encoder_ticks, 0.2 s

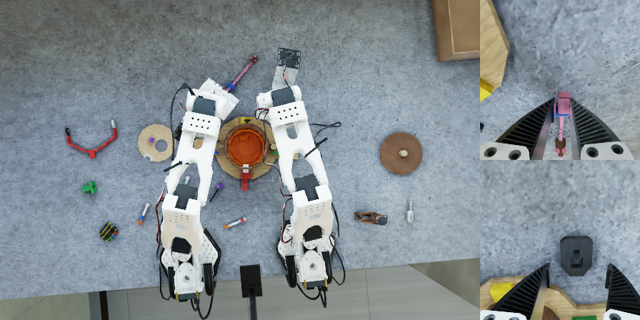R joints -8 35 -25 80 -109, 246 -86 24, 0 -2 -100, -22 -97 2, 39. L joints 16 38 -29 63 65, 295 30 28, 28 -10 -95, 68 72 12, 9. Camera 156 -9 696, 1 1 -100, -10 -100 -1
1957,2444,1764,2963,808,39,2234,2486,1715,2767,2789,9

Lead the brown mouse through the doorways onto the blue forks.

1957,2444,1764,2963,808,40,2225,2443,1786,2745,2788,0
